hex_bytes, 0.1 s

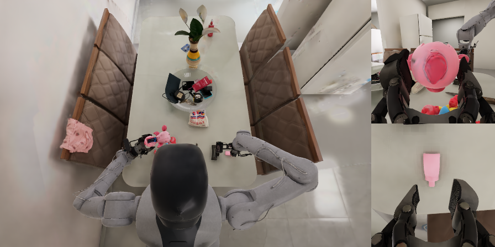R 289 1172 283, -3 100 1, 13 0 99, 47. L -215 1011 303, 80 -52 31, 36 0 -93, 67. Camera 1237, -1 93 38, 100 1 0

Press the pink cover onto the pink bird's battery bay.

8077EA8858008008009DF800800800800800800C70
